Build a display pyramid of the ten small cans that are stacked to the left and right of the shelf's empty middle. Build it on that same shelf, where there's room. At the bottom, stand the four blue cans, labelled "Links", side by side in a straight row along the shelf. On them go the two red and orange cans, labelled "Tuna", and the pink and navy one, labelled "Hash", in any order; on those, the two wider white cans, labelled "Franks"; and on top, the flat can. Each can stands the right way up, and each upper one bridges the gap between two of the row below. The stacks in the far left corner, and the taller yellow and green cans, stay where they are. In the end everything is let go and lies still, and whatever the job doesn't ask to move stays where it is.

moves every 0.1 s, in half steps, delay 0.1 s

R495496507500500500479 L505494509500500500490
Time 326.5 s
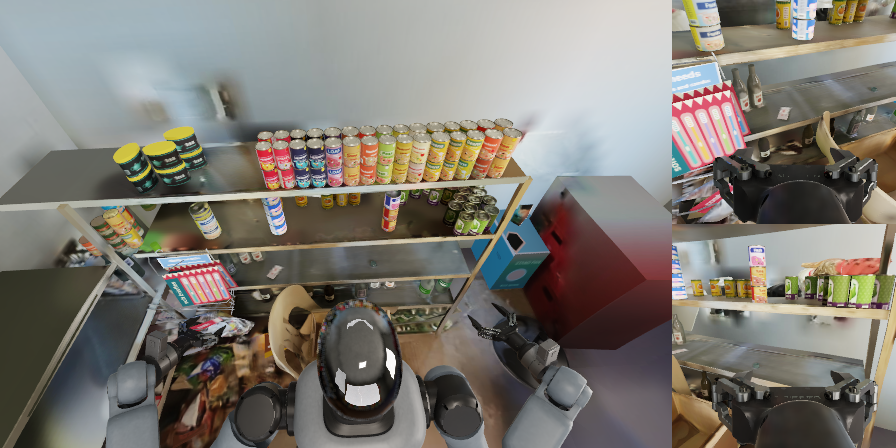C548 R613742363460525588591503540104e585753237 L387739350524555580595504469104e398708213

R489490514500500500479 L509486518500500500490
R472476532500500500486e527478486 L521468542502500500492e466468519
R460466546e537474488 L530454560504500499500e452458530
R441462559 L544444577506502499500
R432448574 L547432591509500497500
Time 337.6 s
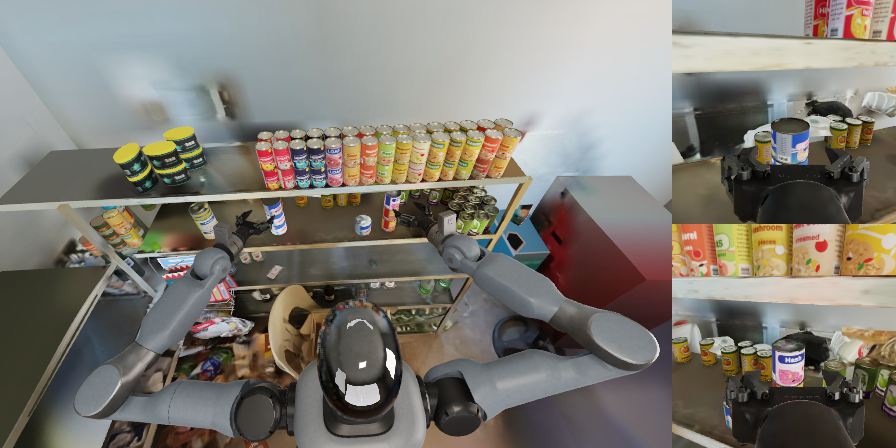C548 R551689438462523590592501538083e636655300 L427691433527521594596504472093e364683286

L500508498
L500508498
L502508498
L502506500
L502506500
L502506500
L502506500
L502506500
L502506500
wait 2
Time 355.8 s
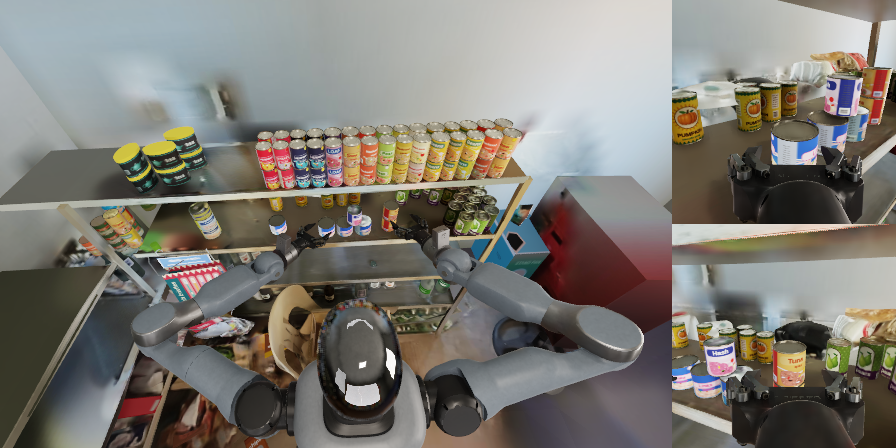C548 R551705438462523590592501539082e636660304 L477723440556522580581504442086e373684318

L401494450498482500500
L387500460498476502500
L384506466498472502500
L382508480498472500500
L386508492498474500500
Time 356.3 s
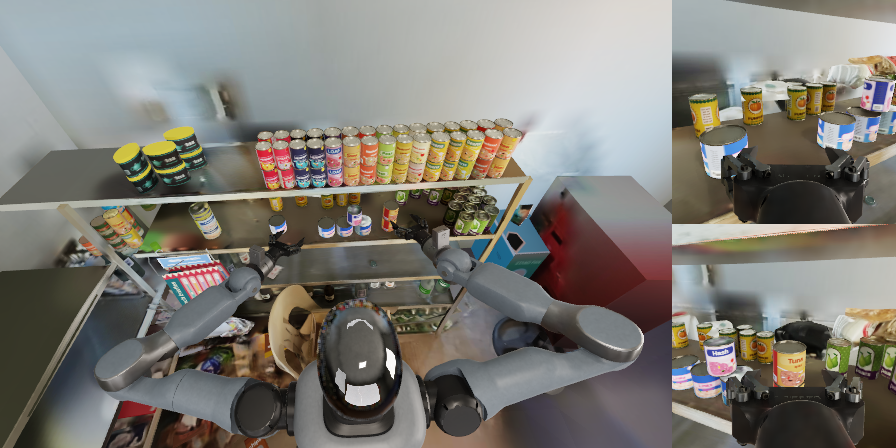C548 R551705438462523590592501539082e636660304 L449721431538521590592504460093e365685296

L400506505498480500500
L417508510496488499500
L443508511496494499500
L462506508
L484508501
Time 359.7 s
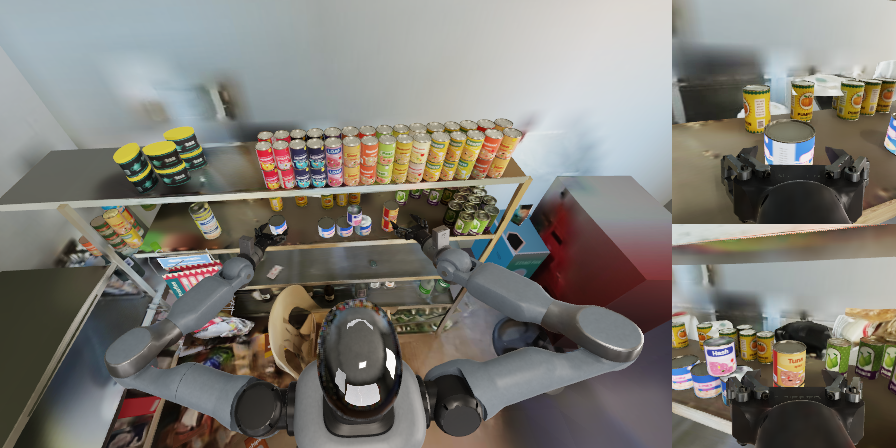C548 R551705438462523590592501539082e636660304 L432726449527523594596503472093e367684303

L499500504
L498498502500500500460
L498498502500500500460
L498498502500500500471
L500498502502500500489
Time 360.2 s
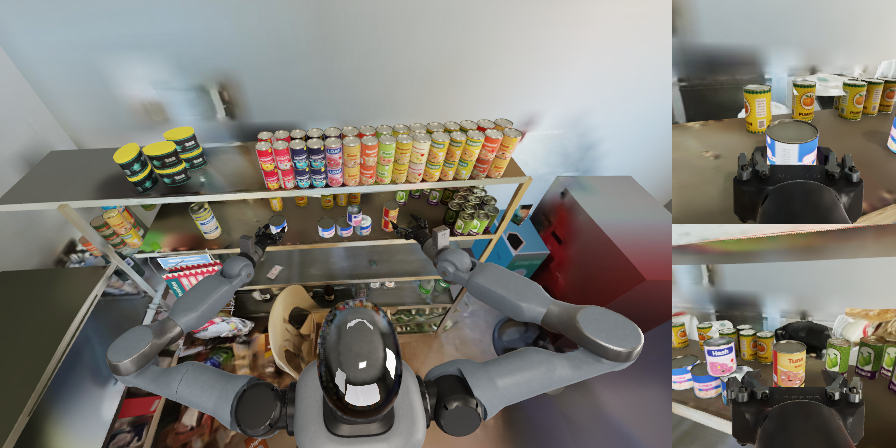C548 R551705438462523590592501539082e636660304 L432726449527523594596503472065e367684304

L504490501502500500489
L508480499500500500489
L538472492500510500490
L567462489502518500490
L596468484504534501490
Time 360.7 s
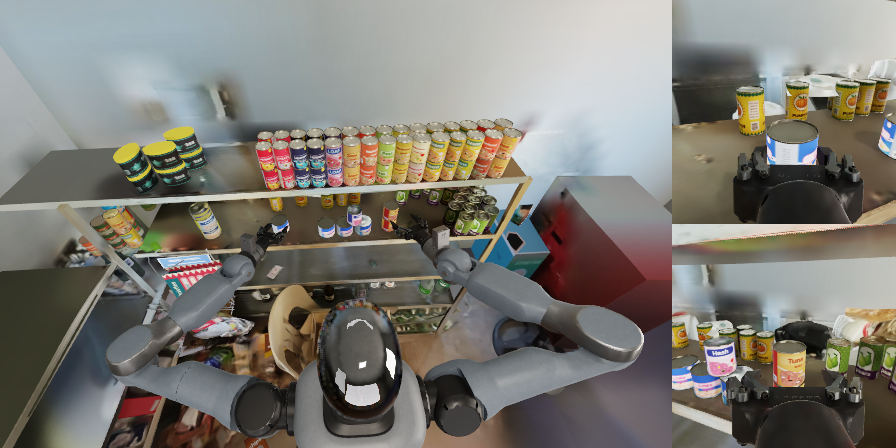C548 R551705438462523590592501539082e636660304 L437724448531524592595503468065e368684305

L615476481504546499490
L591492487502534498490
L570498492502522500490
L550502492502512500490
L531500497
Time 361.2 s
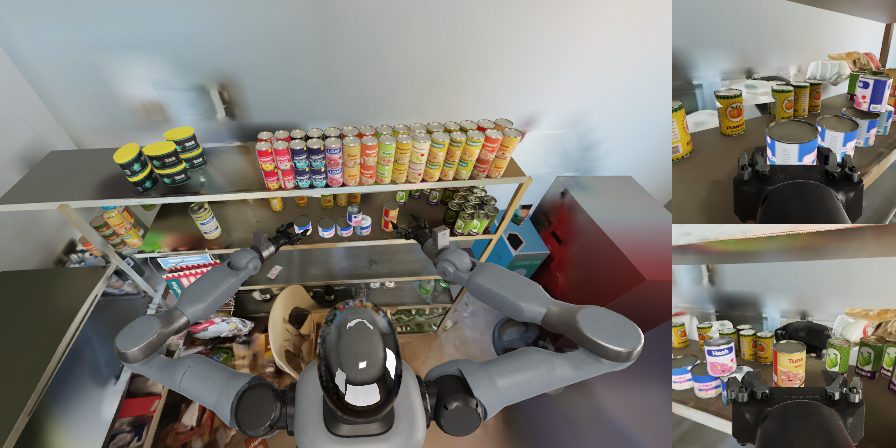C548 R551705438462523590592501539082e636660304 L460723443556523579581503442065e370683311

L514496498
L508494499
L502492502
L502492502
L502492502
L502492502
L500492500
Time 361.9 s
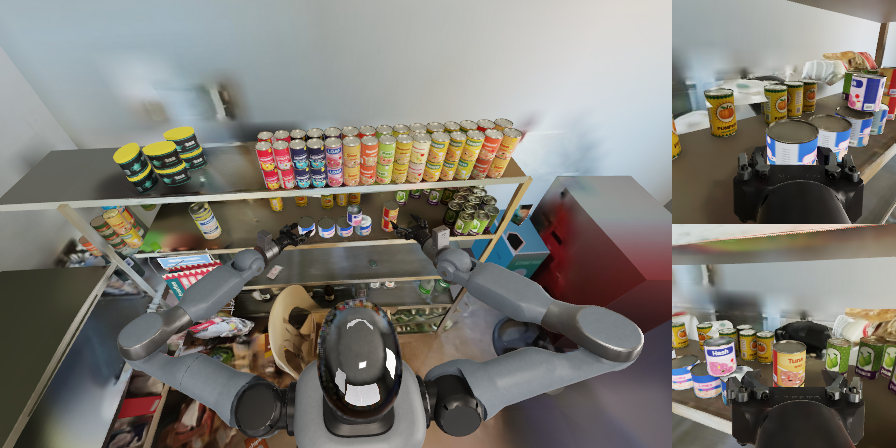C548 R551705438462523590592501539082e636659304 L462723443557523579581503441065e370683313

L500494500
L500496502
L500496502
L500496502
L498496502
L498496502
L498496502
L498496502
L498496502
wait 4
R496504513 L504506499
R489508529 L508514499
R482512546 L509524497
R476516557 L509526497
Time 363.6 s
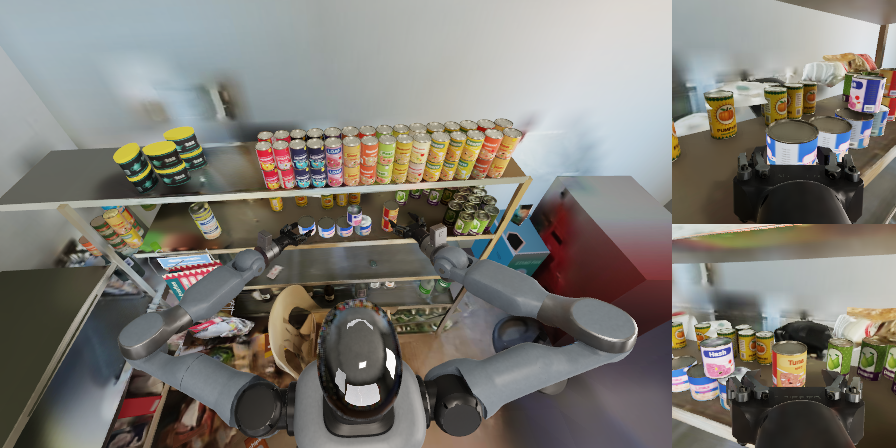C548 R549706442462523590592501539082e634657309 L463723443557522579581504441065e371683313

R478518555 L505518497
R483516550 L504512499
R490510533 L502508500498500500514
R495504519 L502508498498500500514
R496500510 L500506498498500500511
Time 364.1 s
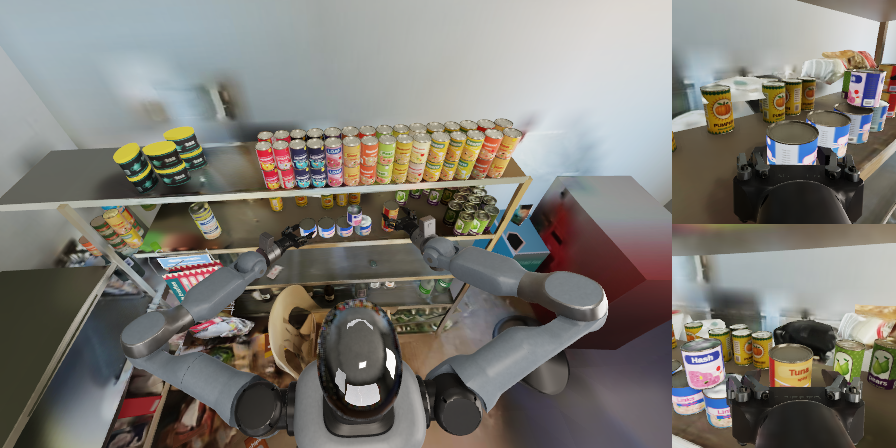C548 R545710453462523590592501538082e626652321 L464726443557522579581503441070e371684314

R497498504 L500506498
R498498502500500500460 L494504489
R498498500500500500460 L487504482
R498498500500500500472 L473498467
R500500500500500500485 L461494457
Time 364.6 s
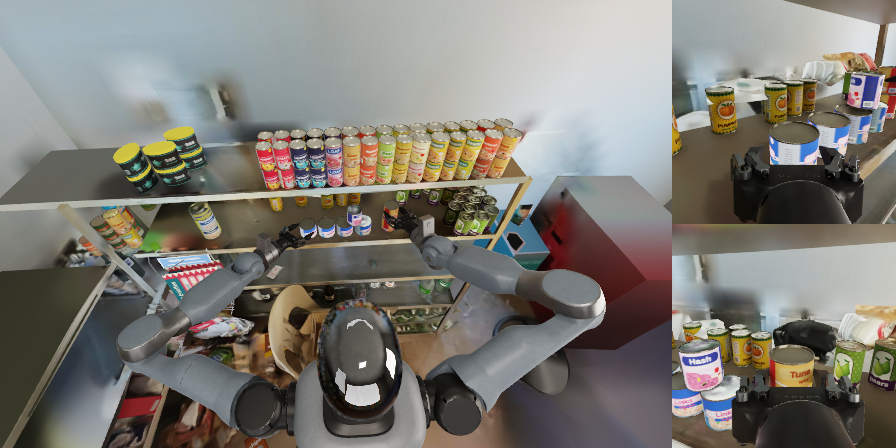C548 R544710454463523590592501538059e626651323 L461724441557521580581503441077e369684310

R496488499500500500484 L429484465498496502521
R492478499500500500484 L407478476498492502521
R470452499 L389470485500484500515
R449430499502496500490 L384470488500480500500
R417414496504492501490e480476513 L385472486498478500500
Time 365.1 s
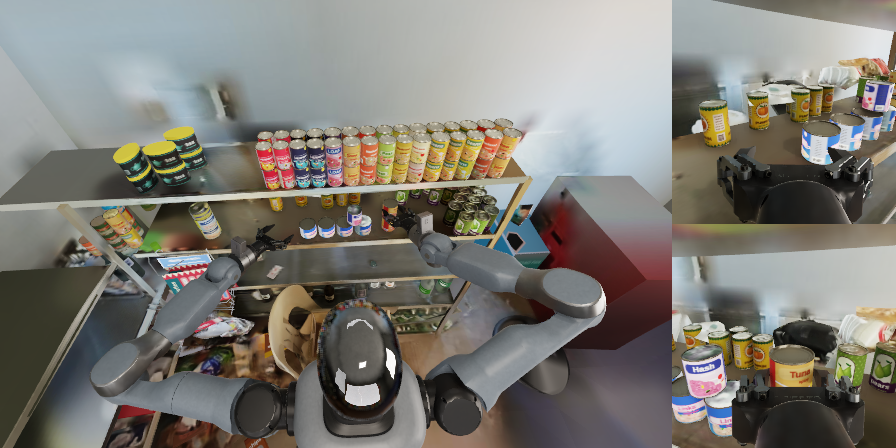C548 R541705454463525590592501538059e624649323 L438717435550522584586504449098e365684293

R403412495504494501490e470472523 L385470486498474500500
R386424492502492500490 L382468488498472500500
R378438491502488500490 L385468486498472500500
R374460490504488501490 L382468488498470500500
R371482492502490500490 L382470488498470500500
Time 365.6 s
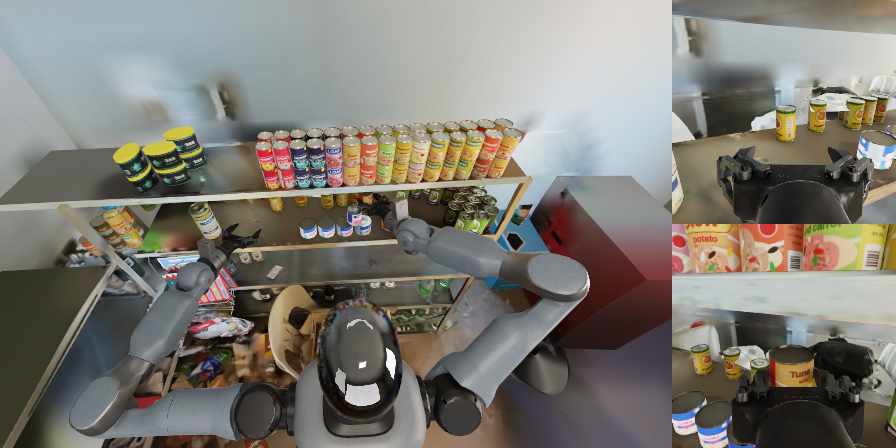C548 R514689452456524587589501545059e613641331 L407707432527522594596503472098e364687277

R372516488500490500490 L382468490500474500500
R376530491502490502490e432510565 L380470491500474500500
R386556490500490502490e433524570 L377472495498478500500
R394566490500492500490 L383470496498484500500
R416562492 L393476496498488500500
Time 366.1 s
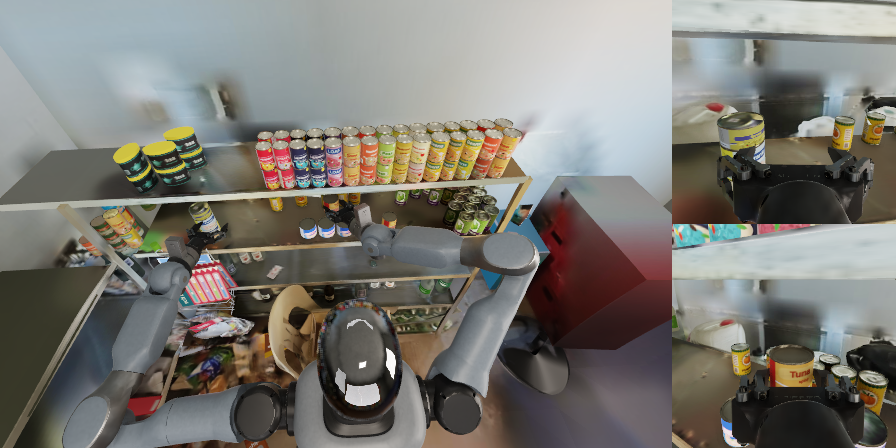C548 R482697449449524583585501552059e595640347 L377698430506522597600503493098e364689270

R430552494 L413482497498492500500
R458532499502498502490 L441492500
R472520499e484520520 L464498500
R489504504 L486506500
R494496501 L496506501
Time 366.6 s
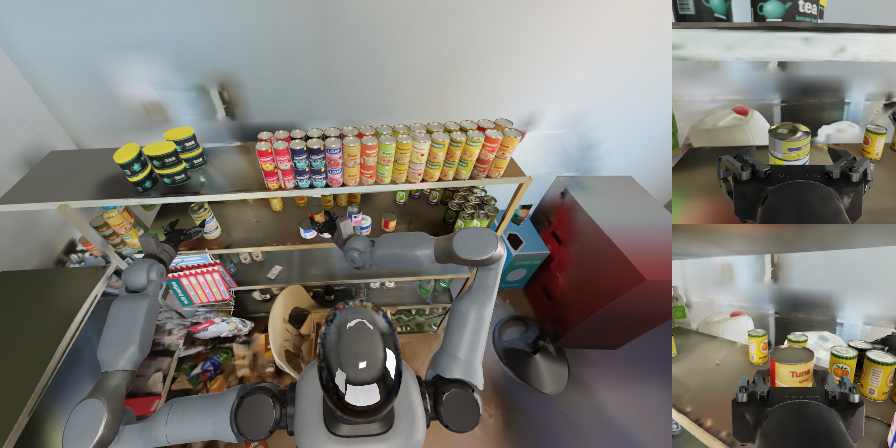C548 R469709448447524582584501554059e584645355 L361693430502521598600503498099e364689270

R500490502 L504508501
R500490502 L504508501
R500492502 L502510500
R498494500 L502510500
R498496500 L502508500
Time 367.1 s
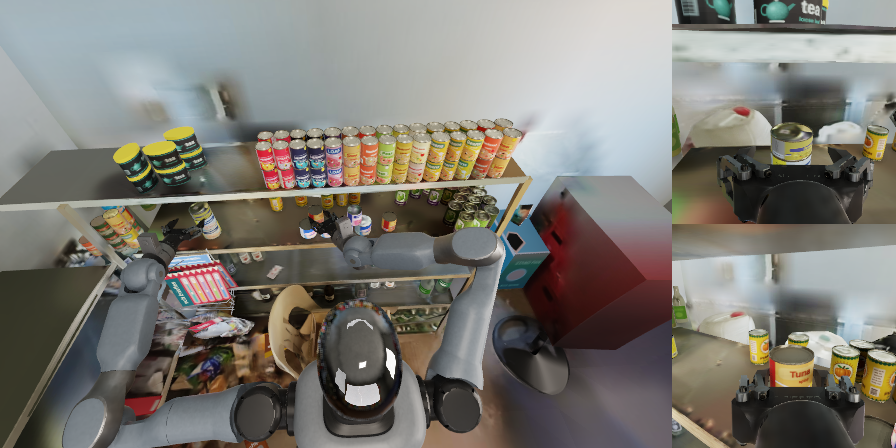C548 R469708448447523582584501554059e584646356 L361693430501521598600503498099e364689270

R500496500 L502510500
L504510501
L504510501
L504510501
L504510501
L504510501
L502508500
L500506500
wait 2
R498506500 L502508514
R498514500 L503510529
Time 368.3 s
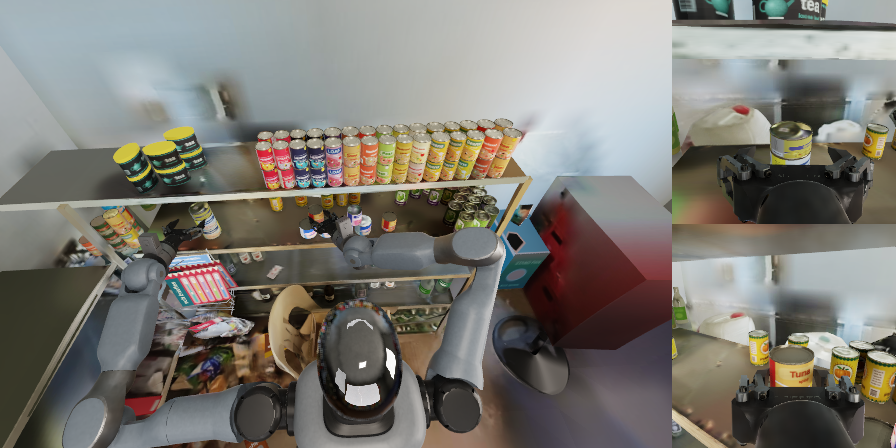C548 R469708448447523582584501554059e584646356 L361694431502522597600503498099e364688272

R500522498 L502514549
R502526498 L498518560
R500520500 L496518556
R500516500 L494516548
R500510500500500500514 L493510531
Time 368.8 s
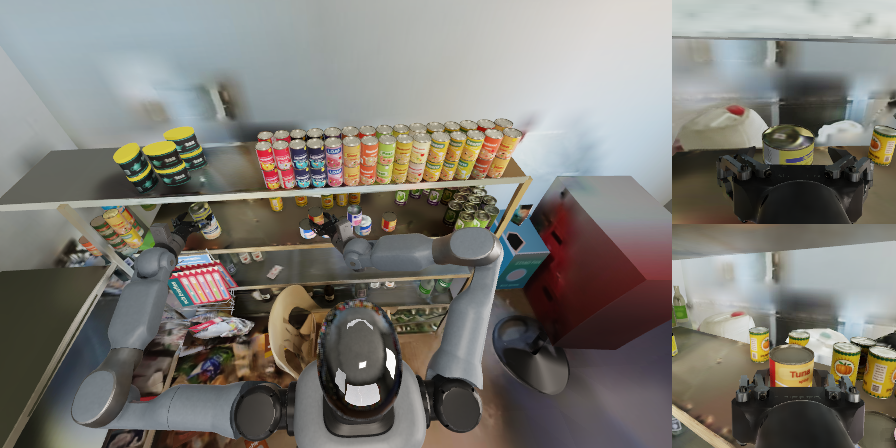C548 R469711448447523582584501554059e583647357 L363697443502522597600503497099e364685282

R502506500500500500509 L495506517
R502508500498500498507 L493500507
R502508500 L497500504
R508504491 L498500502500498500460
R513502482 L498500502500498500460
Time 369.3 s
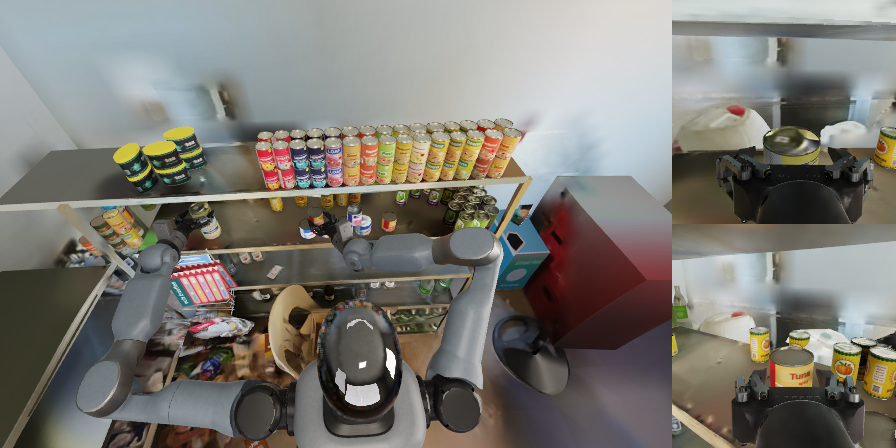C548 R469711447447522582584501554068e584647356 L362698447501522597600503498093e364684286

R531502461498502500515 L502500500500500500471
R546502445498502500515 L502500500500500500489
R572516435498502498510 L508490499500500500489
R597526433e589510453 L514480498500502500489
R615534445496506497500e601522444 L549470496
